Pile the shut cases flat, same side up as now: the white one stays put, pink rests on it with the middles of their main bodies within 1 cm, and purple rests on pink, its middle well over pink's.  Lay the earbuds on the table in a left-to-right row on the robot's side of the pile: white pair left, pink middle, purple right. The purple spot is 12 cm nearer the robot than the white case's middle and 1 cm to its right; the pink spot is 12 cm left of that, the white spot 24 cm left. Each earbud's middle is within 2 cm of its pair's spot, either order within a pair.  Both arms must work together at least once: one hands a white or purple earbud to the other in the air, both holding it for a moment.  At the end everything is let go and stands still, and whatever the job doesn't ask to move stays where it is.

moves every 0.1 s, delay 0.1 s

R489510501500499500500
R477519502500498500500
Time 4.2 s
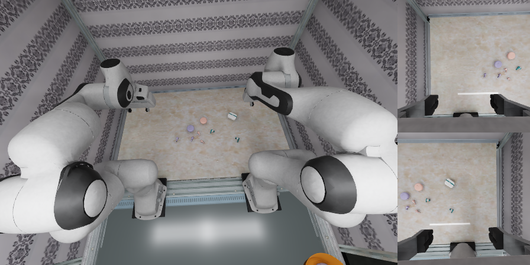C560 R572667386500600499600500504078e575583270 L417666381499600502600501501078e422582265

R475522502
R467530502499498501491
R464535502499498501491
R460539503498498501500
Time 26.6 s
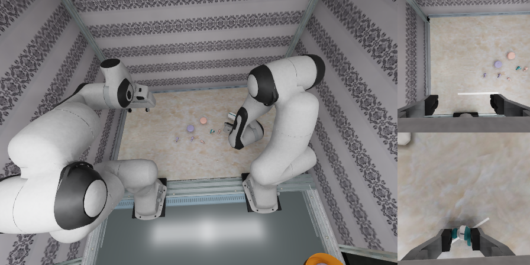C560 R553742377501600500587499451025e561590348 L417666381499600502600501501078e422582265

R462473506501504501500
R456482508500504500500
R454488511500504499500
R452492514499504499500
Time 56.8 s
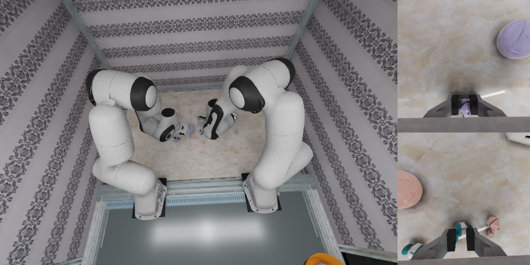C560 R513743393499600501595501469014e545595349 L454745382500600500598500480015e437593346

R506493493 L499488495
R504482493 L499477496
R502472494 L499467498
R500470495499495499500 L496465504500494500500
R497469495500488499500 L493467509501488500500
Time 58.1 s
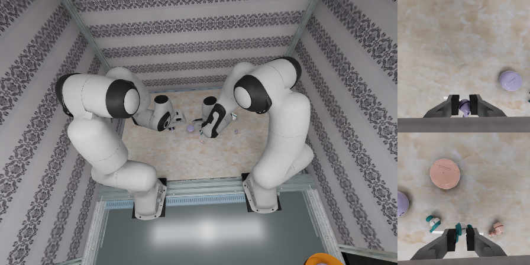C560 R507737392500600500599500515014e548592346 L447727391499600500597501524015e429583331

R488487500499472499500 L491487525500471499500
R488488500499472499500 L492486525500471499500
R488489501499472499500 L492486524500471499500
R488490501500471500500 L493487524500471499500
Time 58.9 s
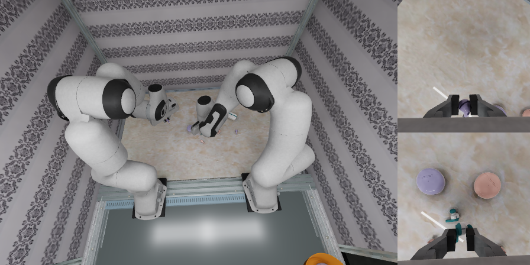C560 R499735392500600501575500566014e549592347 L440720402499600500576501565015e427582329

R487493503499472499500 L506502502500497499500
R487493502500472499500 L506502502500497499500
R487493502500471499500 L506502502
R487493502499471499500 L505502502
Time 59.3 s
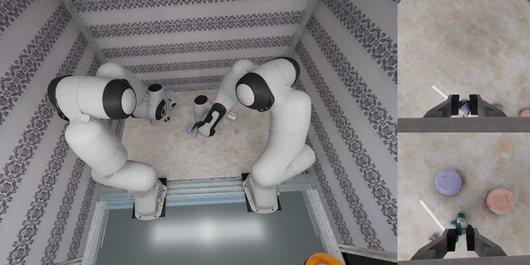C560 R495734392500600501554500584014e550593349 L441720402499600500575500567015e427582329

R487493502499471499500 L502502502
R487492503499472500500 L500502502
R488493503500472500500 L499503502
R489493502500472499500 L499503501
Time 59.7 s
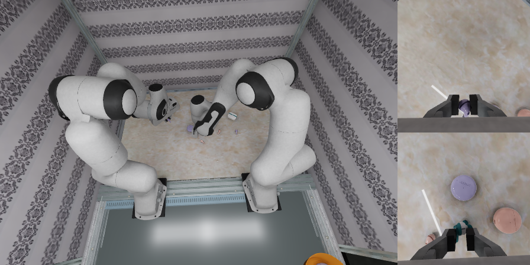C560 R491734392499600500528500596014e550594351 L442720402500600500574500567015e427582329

R491497502500476499500 L500503501
R491500501500480499500 L500503501
R494506501500487499500 L500503501
R497509501499493499500 L500503501
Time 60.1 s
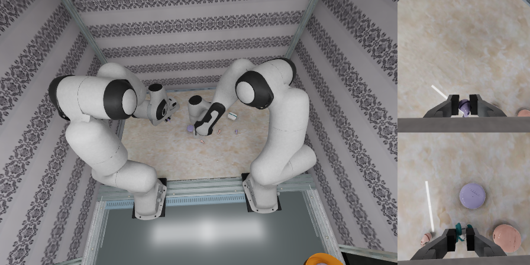C560 R488735392499600501506499600014e550596353 L441720402500600500574500568015e427582329

R498507502499496499500 L500502501
R499506503
R500505504
R500504504
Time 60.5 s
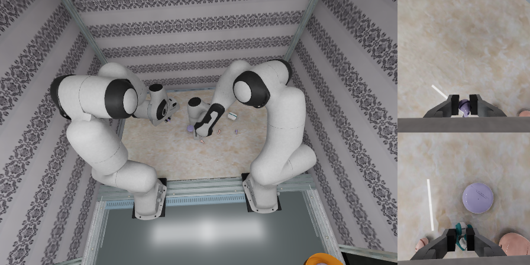C560 R488739392500600499502501600014e549599356 L441721403500600500574501568015e428582330

R500503503
R499503502
R499500502
R499499501
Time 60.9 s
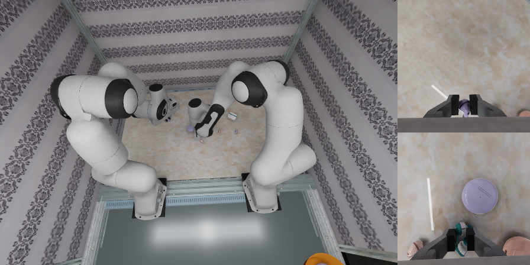C560 R488742392500600498501502600014e548601357 L441721403500600500574501568015e428582330

R499499501
R499497501
R500497501
R500497501
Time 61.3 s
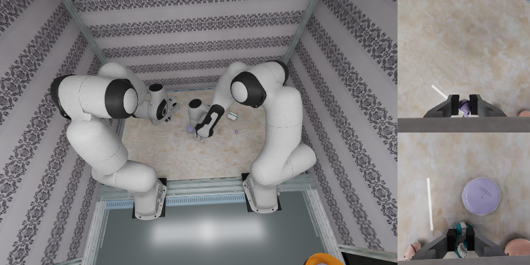C560 R488743392500600499500501600014e547601357 L441721403500600500574501568015e428582330

R500497501
R500497501
R500497501
R500497500
R500497500
R500497500
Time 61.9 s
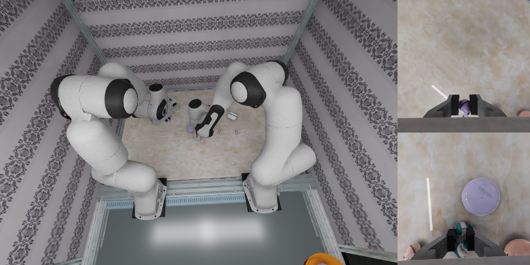C560 R488743392500600499500501600014e547601357 L441721403500600500574500568015e428582330

R501497500
R501497500
R501497500
R501497500
R501497500501500500514
R501497500501500500513
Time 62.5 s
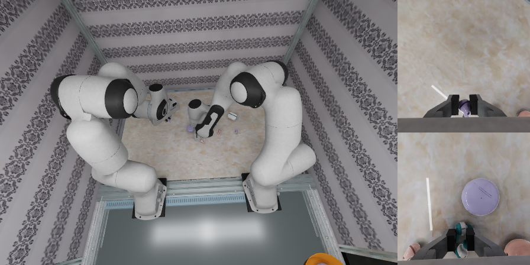C560 R488743392500600499501501600015e547601357 L441720403500600500574500568015e428582330

R501498500501500500509
R501498499
R500498499
R500498498
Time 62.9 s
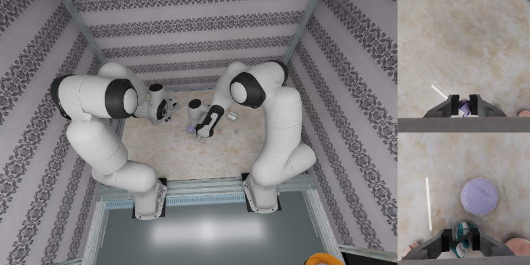C560 R488742392500600500501500600025e547601357 L442720403500600500574500567015e428582330

R501498498
R501499498
R504493496 L512498505497500497500
R505487494 L525497512493500494500
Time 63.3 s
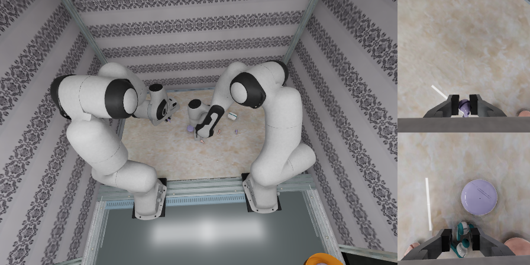C560 R488742392500600500500500600025e547600356 L442720403500600500574500567015e428582330

R505480497500501501500 L537496519490500491500
R504475500500502502500 L544496525487500490500
R503474502499503502500 L544499528487500491500
R505475505500508505500 L545503529486500490500
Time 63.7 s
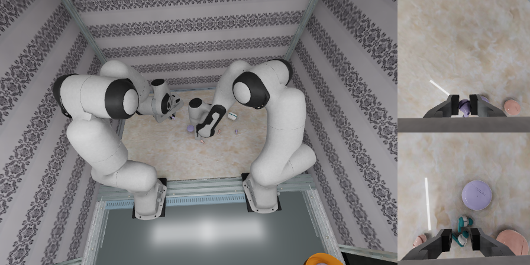C560 R489737392500600503500497600025e549597354 L451717406508599494574499567015e429583331

R507478507500511507500 L546505529485499490500
R508481508501513509500 L545506528485499490500
R509482509502515511500 L546505529485500489500
R510482510502516511500 L547504529485500489500
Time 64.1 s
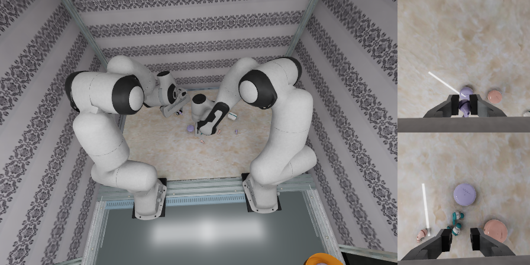C560 R491731396494600506509494599025e552593350 L463716413517597483574499567015e431586338

R510482510502516511500 L546504528486500489500
R510481511502516511500 L547503529485500489500
R510480512502517511500 L548503529485500488500
R510481512502516511500 L546502528485500489500
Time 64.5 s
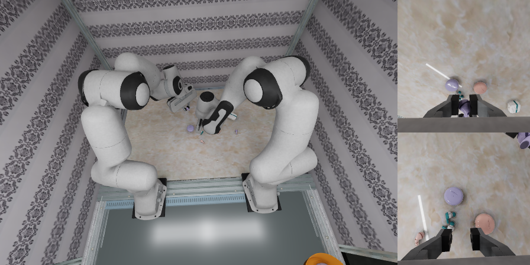C560 R493725400484598512525492597025e556591348 L475715420526592472574500567015e432592346

R510480513503517511500 L549502521486500489500
R511480513503517512500 L552502513487499490500
R509482512503516511500 L548502507488499491500
R511480514503517512500 L543502495491499494500
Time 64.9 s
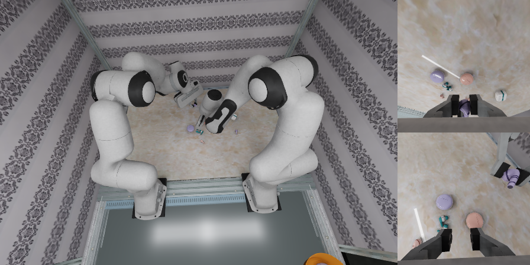C560 R496720404475595520540492591025e559589346 L487714425535586463575499567015e434599354

R512479516504519512500 L536502486493499497500
R510483512503515510500 L526502485495498499500
R511483512503515509500 L518501489496498500500
R511484513502515509500 L510501494497498501500
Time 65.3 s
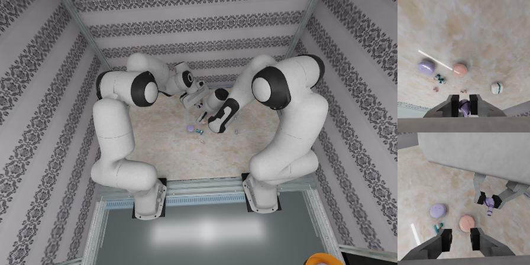C560 R498714408467590528554493584025e561587344 L496715423538583459575498566015e435601356

R511484514503515509500 L506501497497498501500
R509489511502512506500 L505501497497498501500
R508491509501510505500 L505501497497498501500
R507493507501509505500 L505501497497498501500
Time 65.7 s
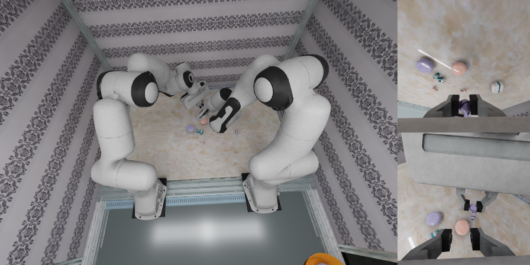C560 R500709412463586535564496577025e562586343 L497715422539583459575498566015e436601356

R507492508501509505500 L504502498
R508493508501509504500 L502502499
R509493509501509504500
R509493509501508504500 L499501502
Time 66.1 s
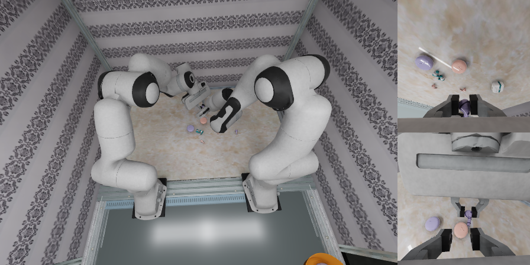C560 R501707413462584539569498572025e562586342 L498715421538582458574500567015e437601356

R508494508501508503500 L500500503
R508497506500506502500 L501499503
R506499504500504501500 L501499503
R505500503499503500500 L501500502
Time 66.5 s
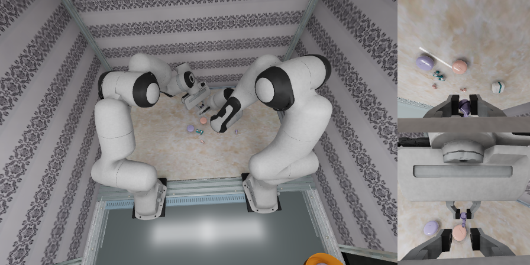C560 R502705415461582542572499569025e563586342 L498715421538582457574501568015e437602356

R505501503
R505501503
R504501503
R502501501
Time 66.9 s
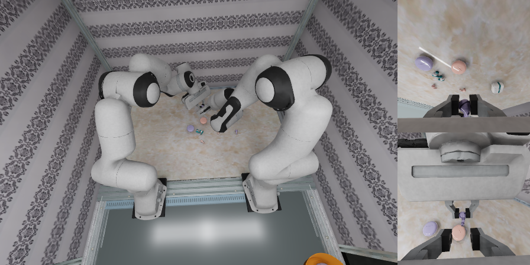C560 R503705415461582543574500567025e563585342 L498715422539582457574501568015e437602356

hold
hold
hold
hold
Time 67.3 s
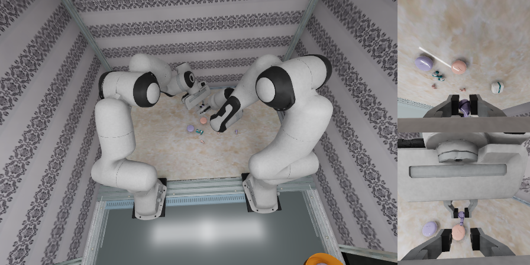C560 R503705415462582542574500567025e563585342 L498715422539582457574501568015e437602356

hold
R497504505
R494508507
R492511509
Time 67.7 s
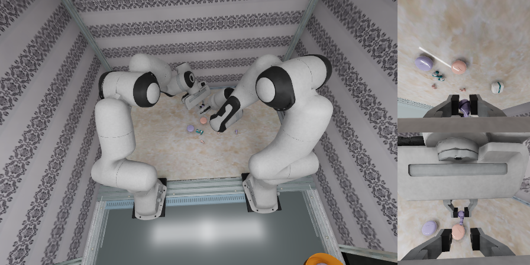C560 R504706415462582542574500567025e563585342 L498715422539582457574501568015e437602356

R489513510
R489515512
R489516513
R490517514
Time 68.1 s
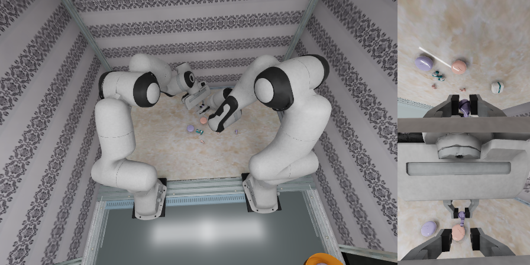C560 R503707416463583542574499567025e562586343 L498715422539582457574501568015e437602356

R490518514
R491516513
R491514512
R492512511
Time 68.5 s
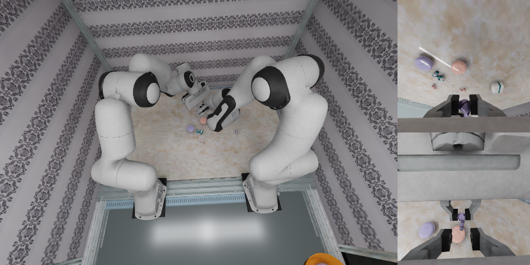C560 R502709417463583542574500567025e561588345 L498715422539582457574501568015e437602356

R493510510
R494508509502500502495
R494508508502500502495
R494508508502500502494
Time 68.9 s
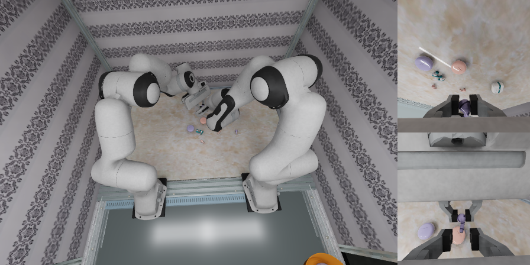C560 R501710418463583542574500567020e560588346 L498715422539582457574501568015e437602356

R495508507501500501494
R496506506500500501494
R498503504500500501495
R499501502500500500495 L501499499
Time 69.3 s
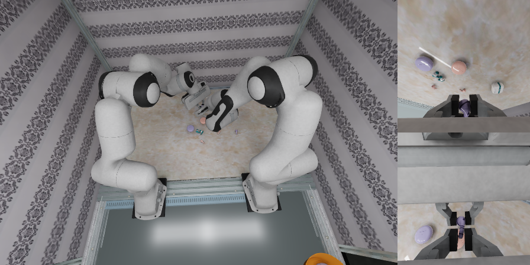C560 R500712419462582542574500567009e559590349 L498715422539582457574501568015e437602357

R500499500500500500495 L501499499
R500499499500500500495 L501499498
R500499499500500500495 L501499498
R501499499500500500495 L501499498
R501499499500500500507 L501499498
R501499499 L501499498
R500499499 L501499498
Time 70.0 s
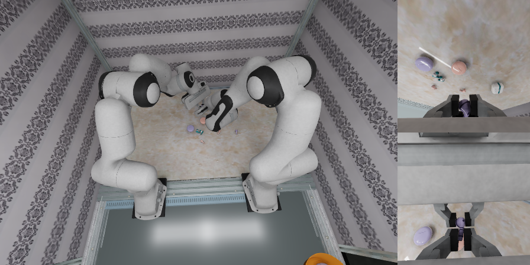C560 R500712420462582542574500567007e559591349 L498715422539582457574501568015e437602357

R500499499 L501499498
R500499499 L501499498
R501499499 L501499498
R500499499 L501499498
R501499499 L501499498
R500499499 L501499498
R501499499 L501499498
R500499499 L501499498
R500499499 L501499498
L501499498
L501499498500500500515
L501499498500500500515
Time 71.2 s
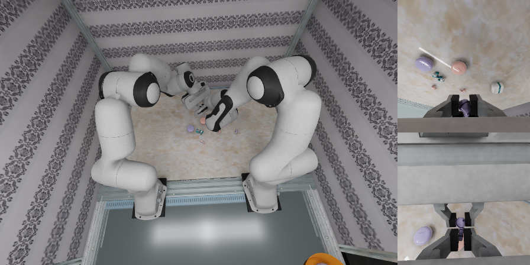C560 R500712420462582543574500567006e559591349 L498715422539582457574500567017e437602356

L500499500501500500509
L494500504
L494500504
L494500504
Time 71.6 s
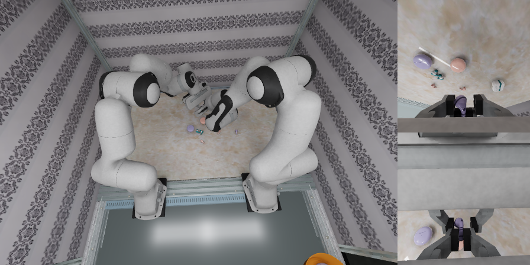C560 R500712420461582543574500567006e559591349 L500715420539581456575500566027e437602356

L494500504
L494501503
R513504493496503497500 L486499510
R526509485492506495500 L479496517
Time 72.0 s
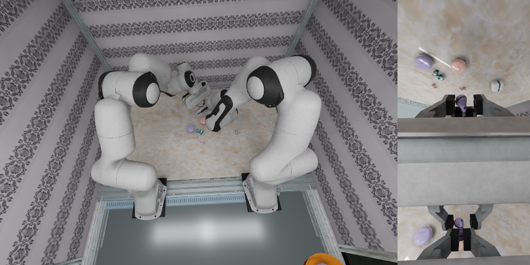C560 R500712420462582542574500567006e559591349 L499714421539582457574500567027e437601356

R526508485492506495500 L482496516
R534508480490508494500 L473496511502501503505
R540507476489510494500 L467498506505501505505
R544508474487511493500 L461499502507502508500
